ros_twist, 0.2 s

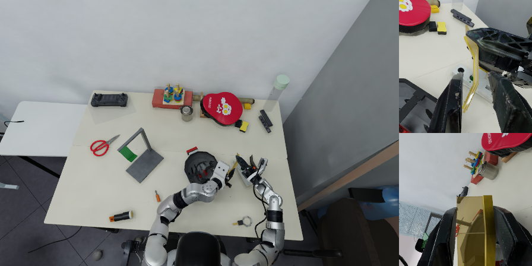R 428 -147 186, 80 60 -5, 21 -36 -91, 35. L 370 -107 200, 74 -56 -37, -54 -83 18, 26. Camera 46 19 1061, 49 2 -87, 7 -100 2

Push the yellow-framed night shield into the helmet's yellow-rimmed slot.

right_twist: {linear: {x: 0.000, y: 0.000, z: 0.000}, angular: {x: 0.00, y: 0.00, z: 0.00}}
right_gripper: {position: 0.020}
left_twist: {linear: {x: 0.040, y: -0.041, z: -0.025}, angular: {x: -0.01, y: 0.05, z: 0.00}}
left_gripper: {position: 0.025}
